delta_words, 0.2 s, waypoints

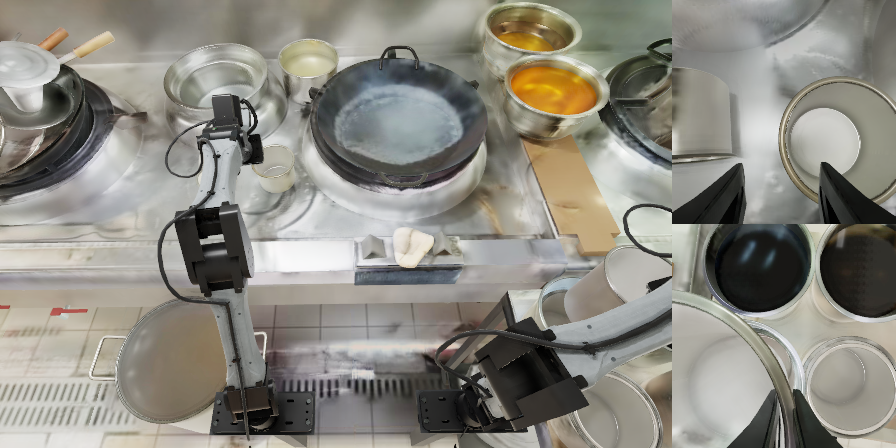R 508 582 198, 40 91 11, 17 4 -98, 9. L -245 696 683, -8 78 62, 99 -1 13, 43. Camera 859, -2 83 56, 100 3 0

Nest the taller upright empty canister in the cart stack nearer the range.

R left 1 down 2 ccw 1 close 9 L left 2 down 7 away 4 tipaway 0 open 1
